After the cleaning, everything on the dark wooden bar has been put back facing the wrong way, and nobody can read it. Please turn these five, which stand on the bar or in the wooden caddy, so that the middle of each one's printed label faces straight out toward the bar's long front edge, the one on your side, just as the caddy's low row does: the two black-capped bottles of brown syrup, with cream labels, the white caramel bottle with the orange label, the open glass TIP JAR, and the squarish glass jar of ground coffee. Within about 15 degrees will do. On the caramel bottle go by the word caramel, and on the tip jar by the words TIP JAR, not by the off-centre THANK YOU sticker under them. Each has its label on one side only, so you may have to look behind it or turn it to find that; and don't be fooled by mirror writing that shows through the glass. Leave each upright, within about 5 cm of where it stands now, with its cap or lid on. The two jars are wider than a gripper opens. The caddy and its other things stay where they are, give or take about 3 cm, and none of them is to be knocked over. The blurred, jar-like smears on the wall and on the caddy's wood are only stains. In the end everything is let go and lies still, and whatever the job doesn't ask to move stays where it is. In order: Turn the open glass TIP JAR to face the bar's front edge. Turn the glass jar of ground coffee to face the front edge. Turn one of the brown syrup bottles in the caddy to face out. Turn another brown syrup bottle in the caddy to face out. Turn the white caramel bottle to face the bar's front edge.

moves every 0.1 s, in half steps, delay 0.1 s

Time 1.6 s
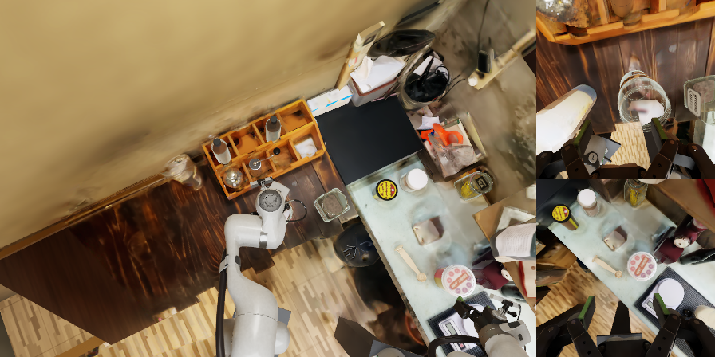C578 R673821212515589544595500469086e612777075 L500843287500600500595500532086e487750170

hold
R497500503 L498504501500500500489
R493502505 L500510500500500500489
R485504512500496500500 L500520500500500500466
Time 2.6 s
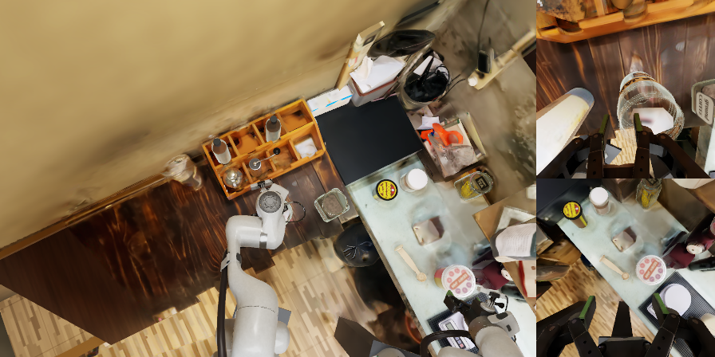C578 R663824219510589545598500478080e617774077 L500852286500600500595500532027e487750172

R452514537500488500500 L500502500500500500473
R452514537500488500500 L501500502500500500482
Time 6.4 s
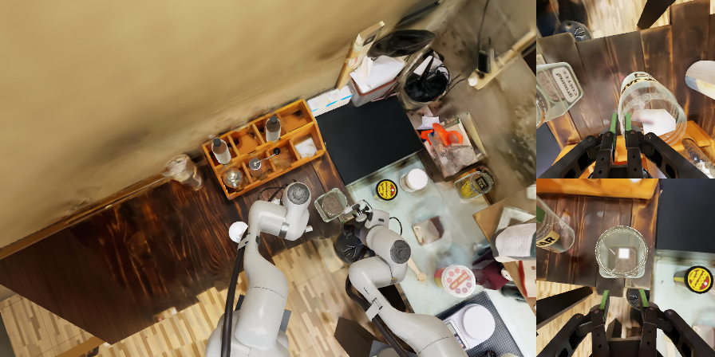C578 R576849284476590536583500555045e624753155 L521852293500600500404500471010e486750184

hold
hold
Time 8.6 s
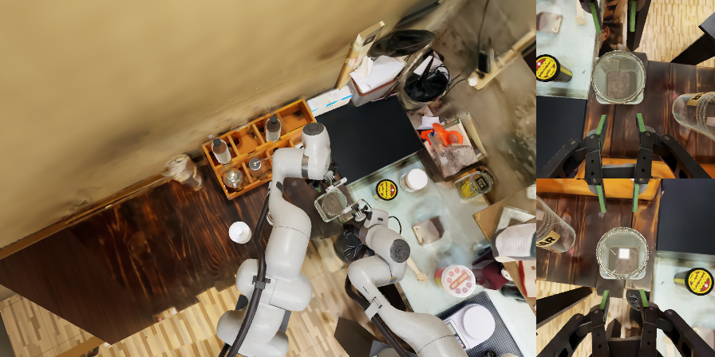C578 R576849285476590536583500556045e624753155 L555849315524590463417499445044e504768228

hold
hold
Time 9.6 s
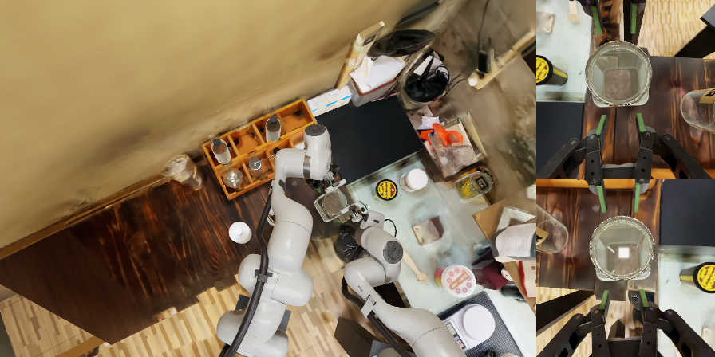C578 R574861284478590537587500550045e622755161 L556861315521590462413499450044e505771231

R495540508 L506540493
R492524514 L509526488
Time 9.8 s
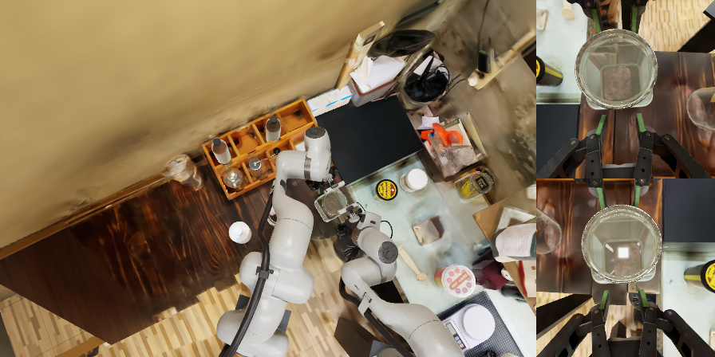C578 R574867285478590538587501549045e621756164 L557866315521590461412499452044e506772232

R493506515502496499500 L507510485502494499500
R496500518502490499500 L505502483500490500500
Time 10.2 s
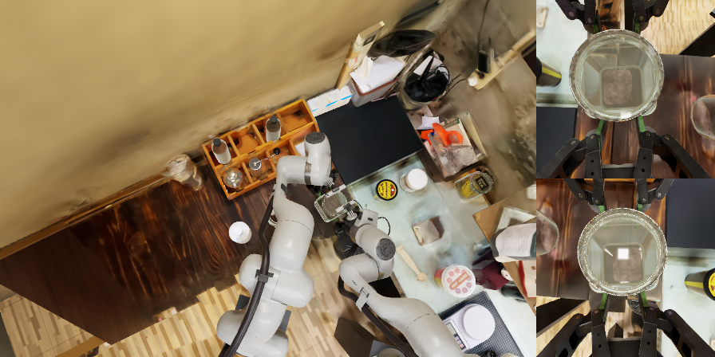C578 R573868288476590536583499556045e622758167 L557867312523590463417499444044e505769229

R511498517499464503500 L489500481501464497500
R510498516501462502500 L489500481499462498500
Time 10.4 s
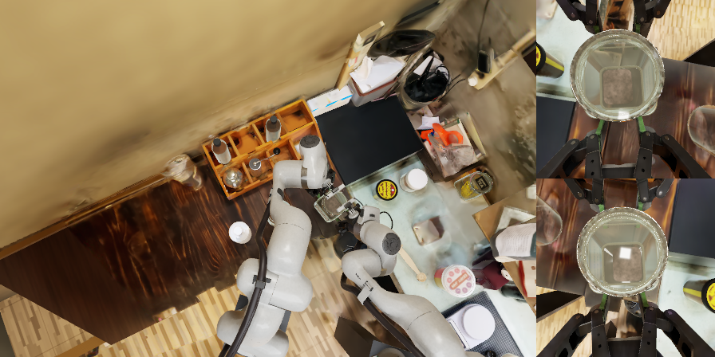C578 R575868289472590532574500567045e623758169 L555867311528590467425500434044e503766225

R509498518501462502500 L492500479499460498500
R507498519501462502500 L492502479499460498500
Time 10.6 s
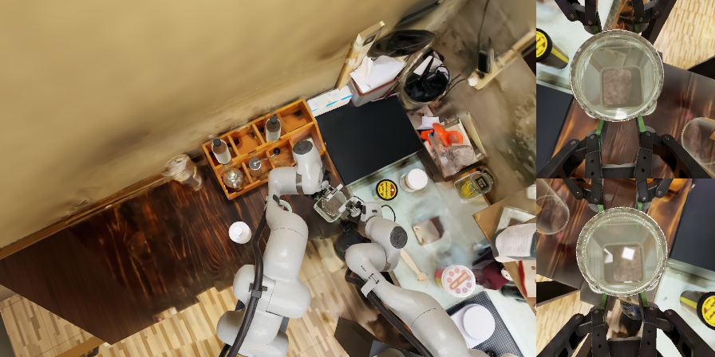C578 R577868291467590528564500577045e625759171 L554867309533590472436499423044e501763221

R505498519501460502500 L494500479500462500500
R505498519501460502500 L496500478500462500500
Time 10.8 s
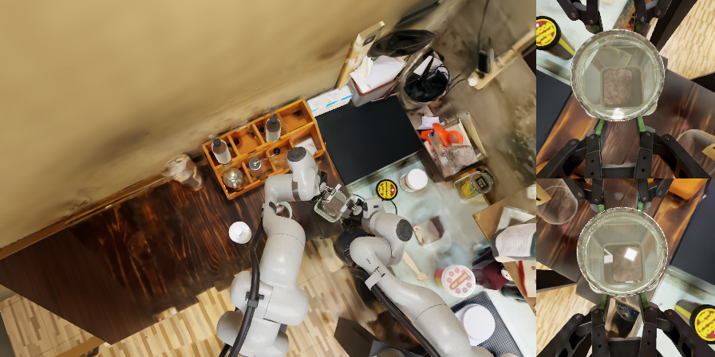C578 R578868292463590523552500586045e626760174 L553867308537590477448499415044e499760217

R502498518498462501500 L499500479500462500500
R501498519498462501500 L498502477501460497500
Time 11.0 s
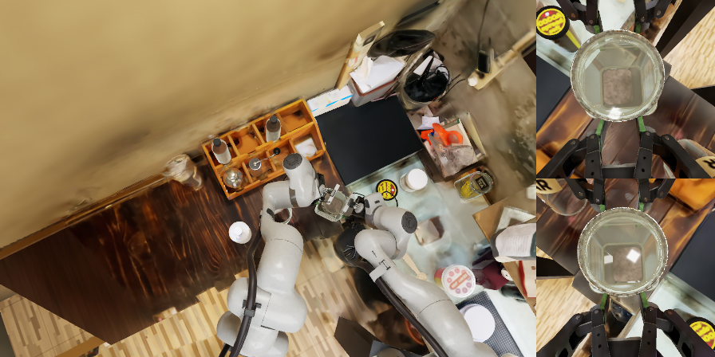C578 R579868294460590517539500592045e628762177 L552867306539590483461499408044e498758212

R499498522500462500500 L501500478501460497500
R499500522500462500500 L503500478501462497500
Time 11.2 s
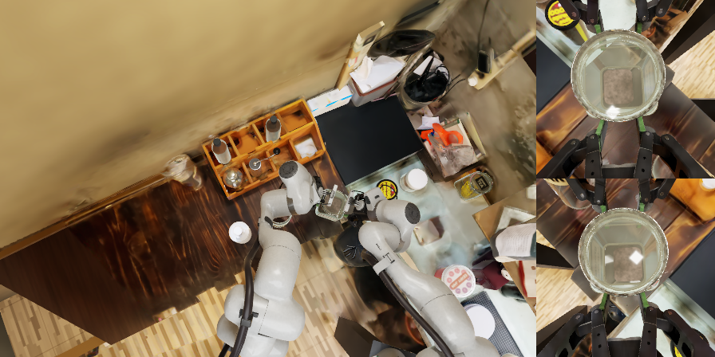C578 R579867296458590511525500597045e629765181 L551867304542590489475500403044e496755208

R497500520498462501500 L504500477500462500500
R495500521498460501500 L505500479500460500500
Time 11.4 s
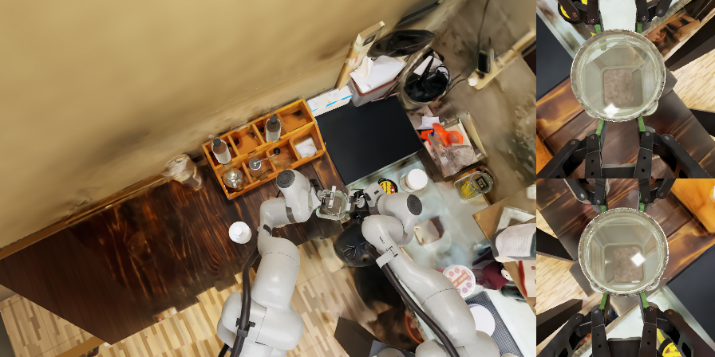C578 R580868298457590505511500599045e630768185 L550868302543590495489500401044e495754203

R495500521500460500500 L509498478500460500500
R492500520500462500500 L511498477501462497500
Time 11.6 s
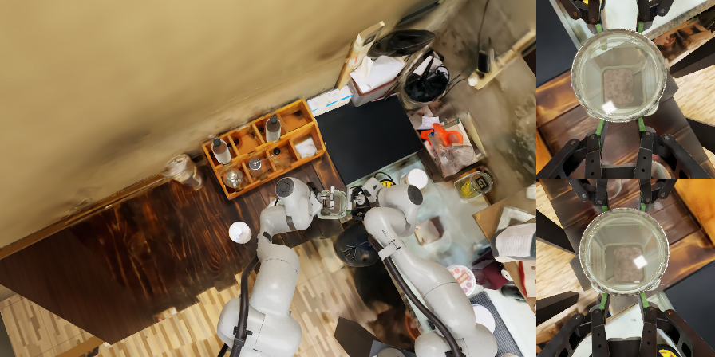C578 R580868300456590498495500600045e631772189 L550868300543590502505500400044e494752199

R490498519498462501500 L511498479501462497500
R488500519497462499500 L511498479502460499500
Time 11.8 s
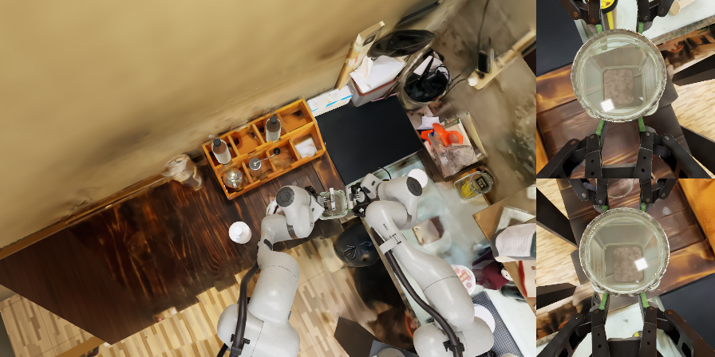C578 R580868302456590494485499599045e632775193 L551868298543590506515500401044e493752196

R487500517497462499500 L515498482500462500500
R485500516499464498500 L515498482500464500500
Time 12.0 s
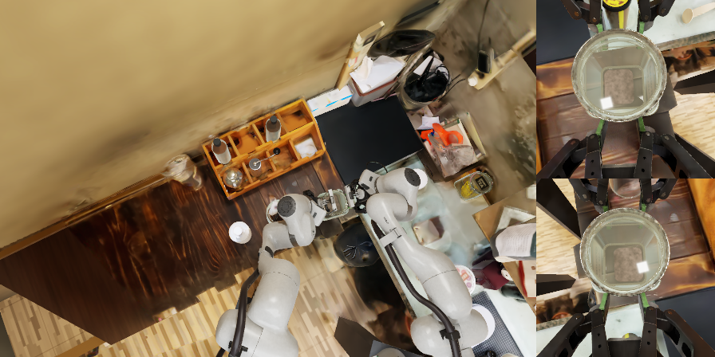C578 R580868304459590486467500594045e632782199 L551868295541590514533500406044e492751191

R485500512498474501500 L511498490500474500500
R488500507497484499500 L511496494502484499500
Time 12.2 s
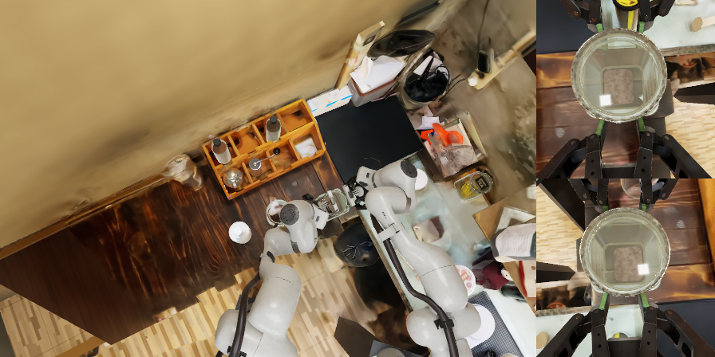C578 R579868306460590481457500590045e631787202 L552868294539590519542500409044e491750189

R490500502500494500500 L510498498499492498500
R490500497 L509498501
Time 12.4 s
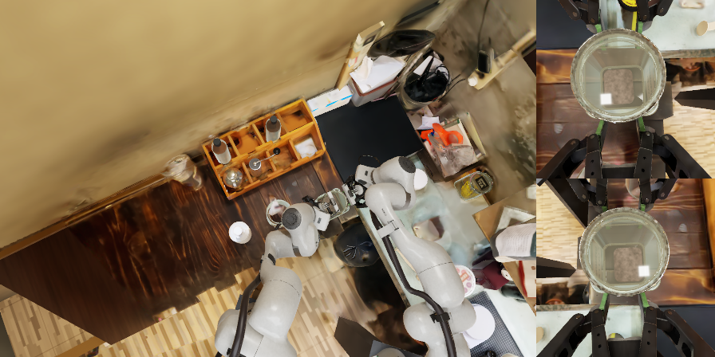C578 R579868307461590480454500589045e630789204 L552868293539590520545500411044e491750188

R492500495 L507498502
R492500495 L507498502
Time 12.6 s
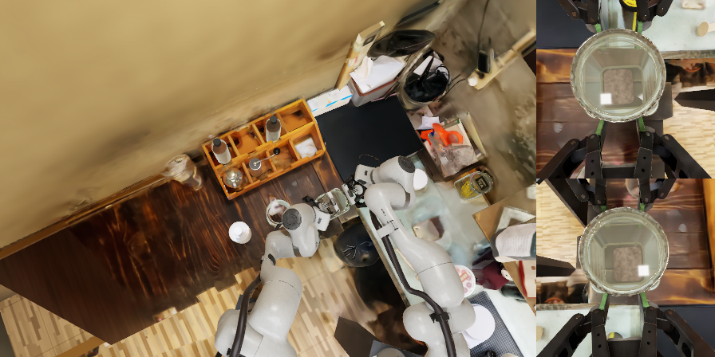C578 R579868307461590480455500589045e630789204 L552868293539590520545500411044e491750188

R492500495 L507498502
R492500495 L507498502
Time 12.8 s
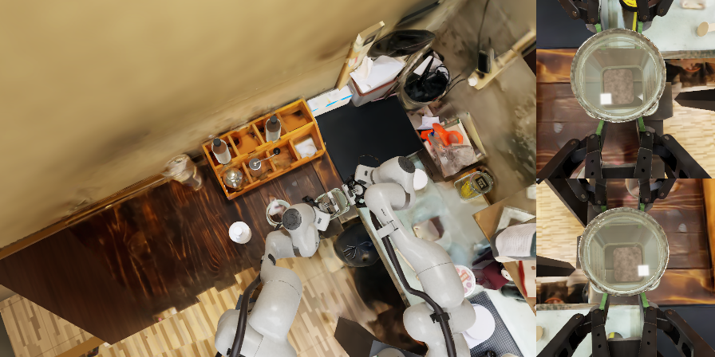C578 R579868307461590480455500589045e630789204 L552868293539590520546500411044e491750188

R492500495 L507498502
R492500495 L507498502
R495500498 L504496501
R497498499 L499496498
R505492502 L492488495
R513484506 L484480491
R517464506 L479460490
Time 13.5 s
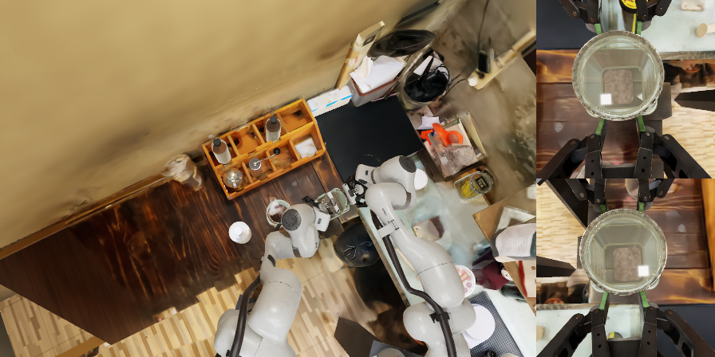C578 R580866307460590480455500589045e631789204 L551865292539590520546500411044e490750186

R515448505 L481446494
R520432491499508498500 L478430515500488500500
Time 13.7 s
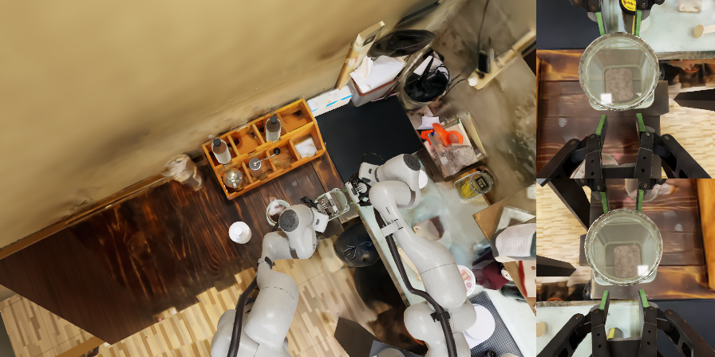C578 R582860308460589480455499589045e631789203 L550860292539590520546500411044e488750181

R530426478497516499500 L471428532499476498500
R553430453498528501512 L459434562501458497500
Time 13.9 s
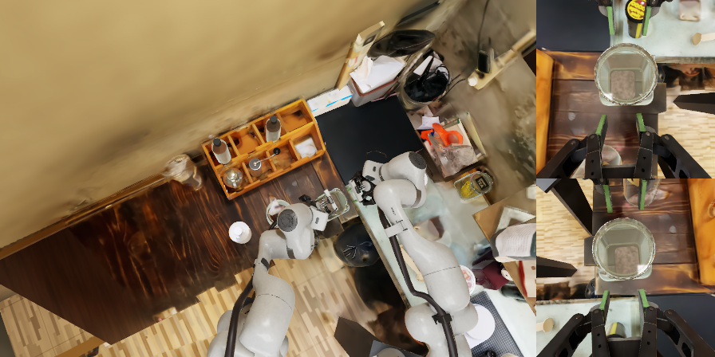C578 R585852307459589482460500592045e633784200 L547852296538589524554500416044e487750178

R567436437500538500512 L452440579501444497500
R576446423500546500518 L446444596504436499500
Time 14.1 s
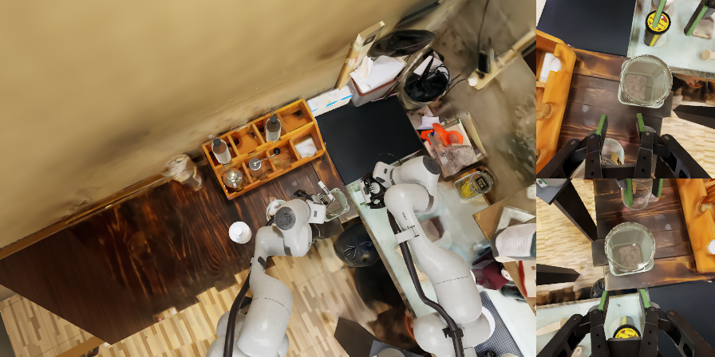C578 R592845301456589487473500596056e636773190 L541845304534588533570499429044e487750177

R575444419500548500510 L445446601504434499500
R578446422500546500518 L442444604504432501500
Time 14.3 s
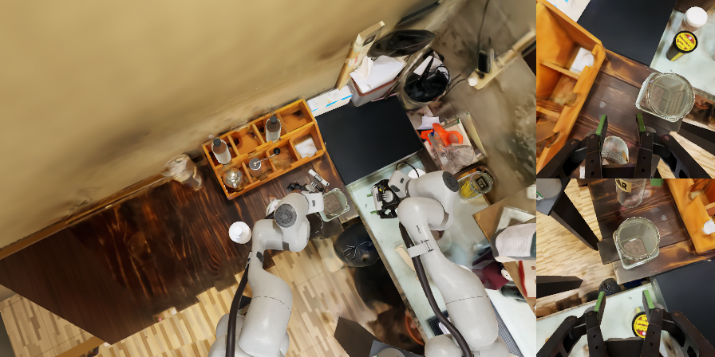C578 R600838293454589495491501600065e637763177 L536838314526587542586499449044e489750180

R581446424500546500510 L442446602504432501500
R573448431501544502517 L445444599505434502505
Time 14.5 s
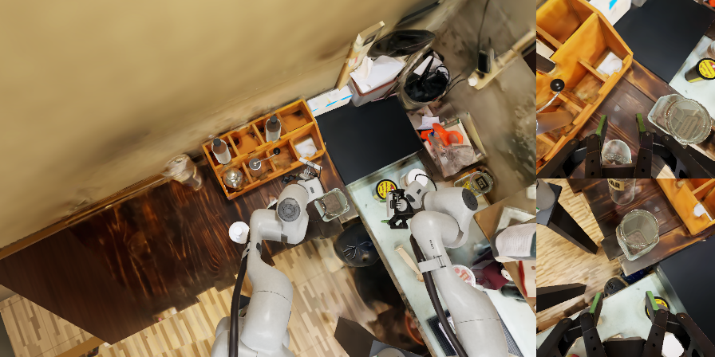C578 R609831286454589503508501600074e636756165 L530832325515586549596499472044e491750184

R537476461503524501509 L466470559503460503505
R532480465500522500507 L465466562503458501500
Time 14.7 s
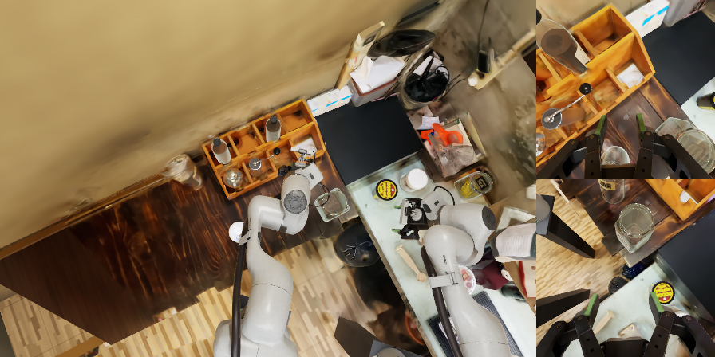C578 R614827280454588509518500598083e634753156 L525828333505585552599501489049e492750188

R530486476498522501500 L450456578504440499500
R537474467502518499500 L431436608505430507500
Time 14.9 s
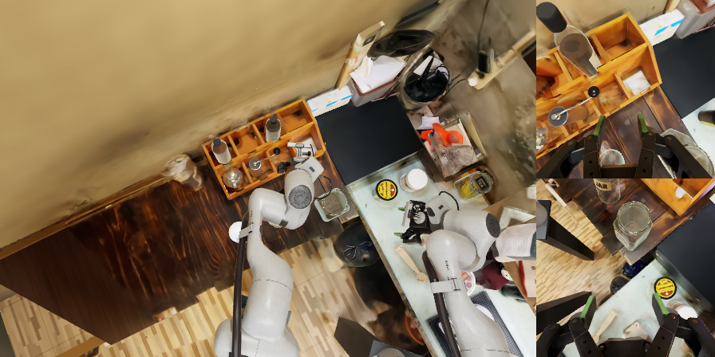C578 R618825278455588512527501596083e633752151 L520823340496584554599498511049e491751194

R512488481500508500500 L442442609504430505500
R501504496 L446444603506432504500
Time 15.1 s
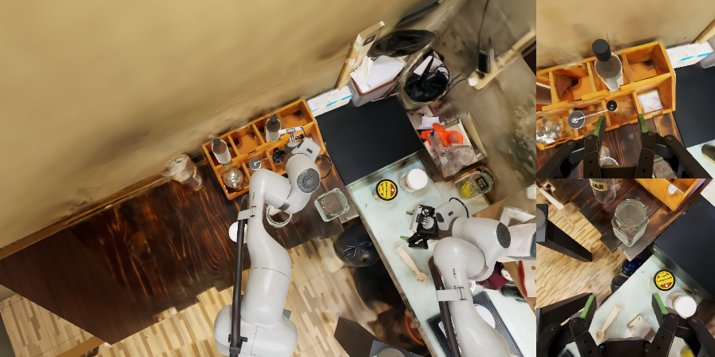C578 R619823275455588514530500595083e632751148 L515817351481583552593499536049e491754204

R501508504 L443444595504438505500
L451450588502442506500
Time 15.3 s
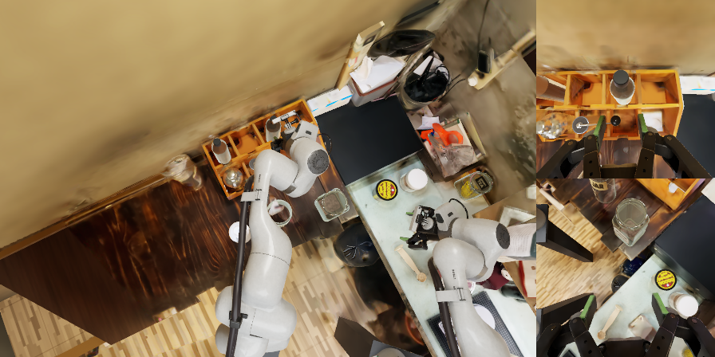C578 R619824276455588513530501595083e632751148 L508811361468582548582499557049e492759216

L467466561501458504500
L478476540499474504500
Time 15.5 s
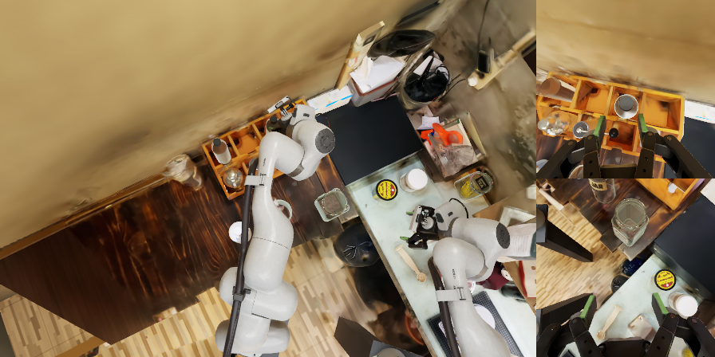C578 R619824276455588514530500595083e632751148 L505808368460581542572500570049e493764225

L485486516501488502500
L491492503
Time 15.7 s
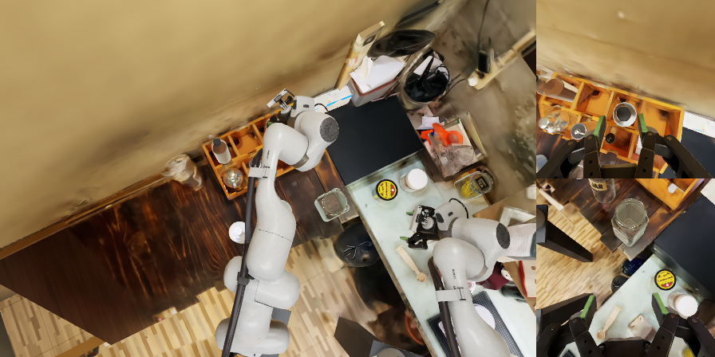C578 R619824276455588514530501595083e632751148 L504806370457581540568500573049e495768230

L496502499
L495502498
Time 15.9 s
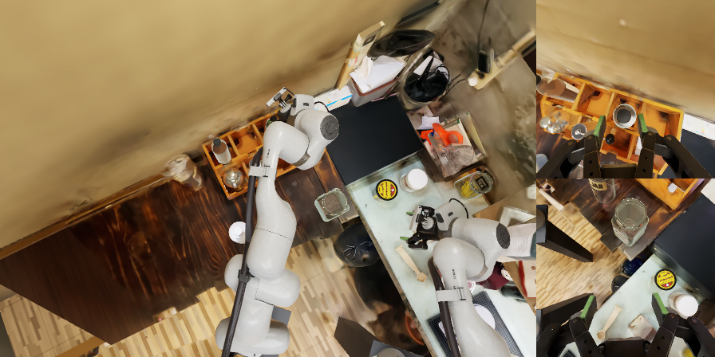C578 R619824276455588514530501595083e632751148 L504806370457581540568500573049e495768230

L494500500
L494500500
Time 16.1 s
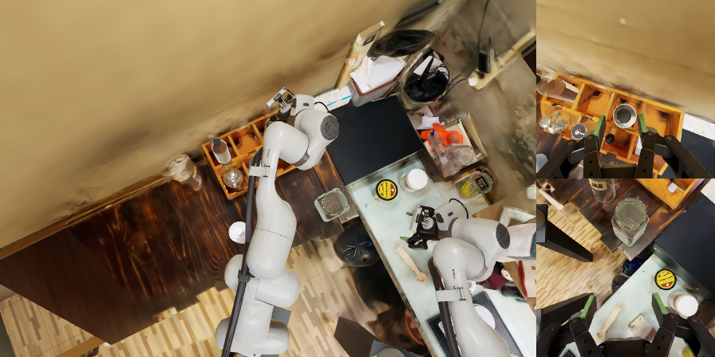C578 R619824276455588514530501595083e632751148 L504806370457581540568500573049e495768230

hold
hold
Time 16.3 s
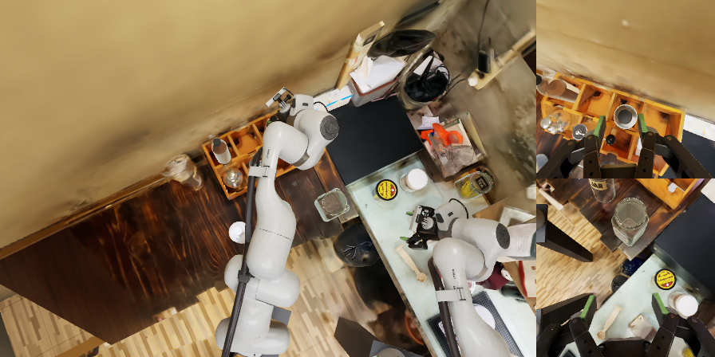C578 R619824276455588514530501595083e632751148 L503806370457581540568500574049e495768230

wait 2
L499512504
L497524510
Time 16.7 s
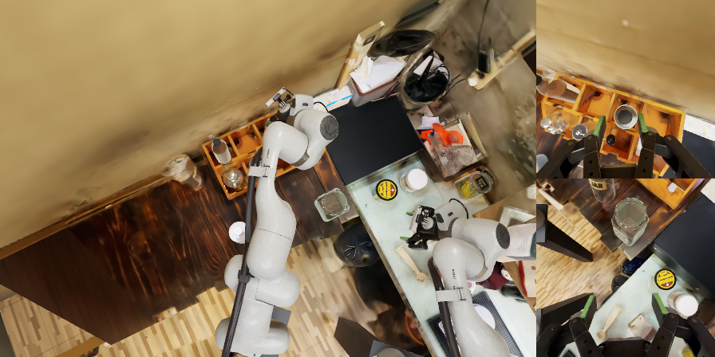C578 R619824276455588514530501595083e632751148 L503807370457581540568500573049e495768230

L497544514
L495552515
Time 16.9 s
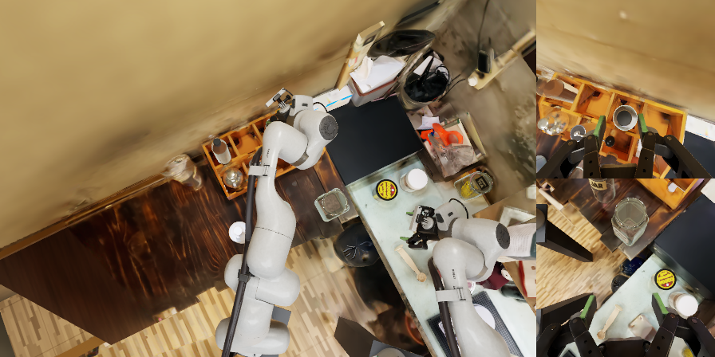C578 R619824276455588514530501595083e632751148 L503811372457581540568500573049e495769231

L499540509500500500460
L499524503500500500460
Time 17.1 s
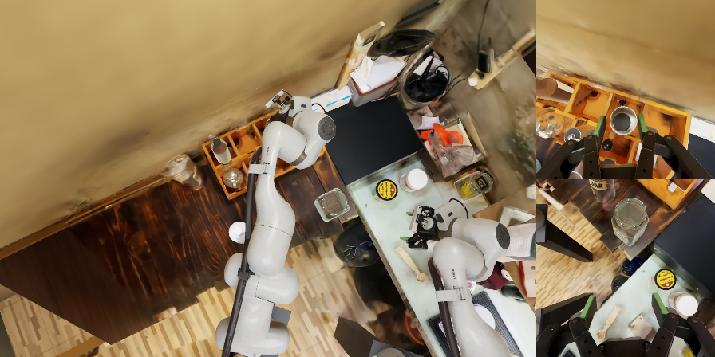C578 R619824276455588514530501595083e632751148 L503815373457581540568500573047e495769232

L500506500500500500460
L500502500500500500463
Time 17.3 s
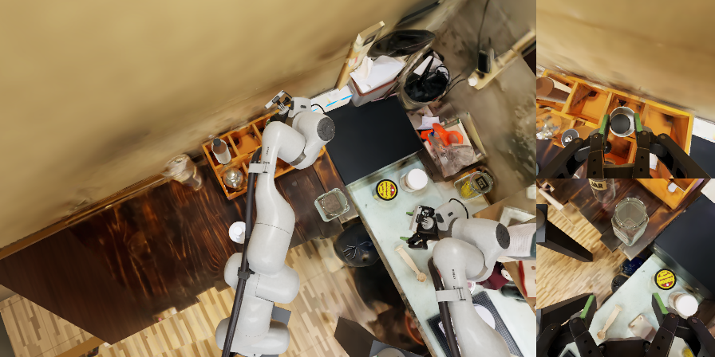C578 R619824276455588514530501595083e632751148 L503817373457581540568501573029e494770232

L498500501500500500471
L498500501500500500471
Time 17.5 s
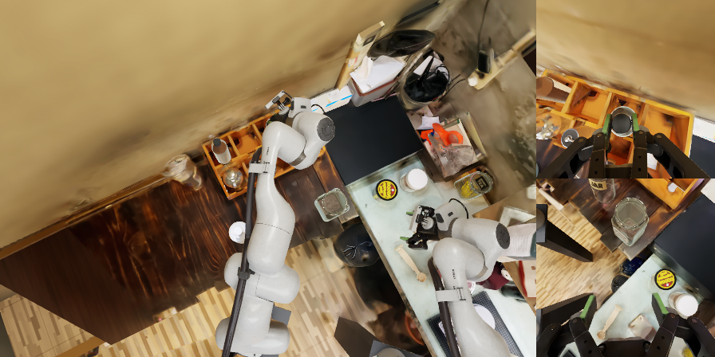C578 R619824276455588514530501595083e632751148 L503817373457581540568501573029e494770232

L500498500500502500471
L500496500
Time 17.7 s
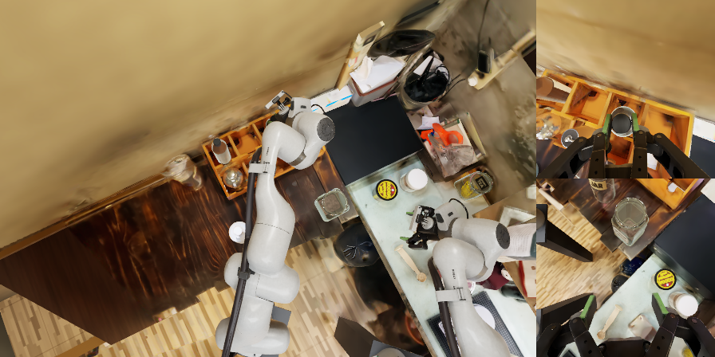C578 R619824276455588514530501595083e632751148 L503817373457581540568501573029e494769232

L500494500500516500490
L500492500500528500490
